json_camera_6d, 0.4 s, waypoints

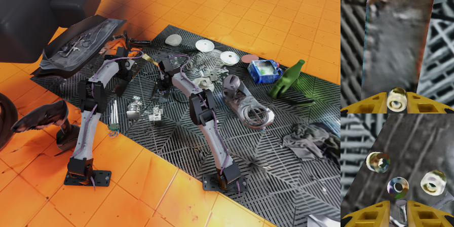R -45 -159 1085, -28 11 95, 94 -18 30, 16. L -270 -224 1108, -1 12 99, 94 34 -3, 18. Camera 848, 2 -54 -84
{"right": {"position": [-0.045, -0.159, 1.085], "rotation": [-0.201, -0.978, 0.055, 0.939, -0.176, 0.297], "gripper": 0.016}, "left": {"position": [-0.270, -0.224, 1.108], "rotation": [0.337, -0.934, 0.114, 0.941, 0.336, -0.030], "gripper": 0.018}}

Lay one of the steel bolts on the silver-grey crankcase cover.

{"right": {"position": [-0.038, -0.160, 1.086], "rotation": [-0.204, -0.977, 0.064, 0.940, -0.177, 0.291], "gripper": 0.000}, "left": {"position": [-0.271, -0.232, 1.110], "rotation": [0.335, -0.939, 0.076, 0.942, 0.334, -0.025], "gripper": 0.033}}
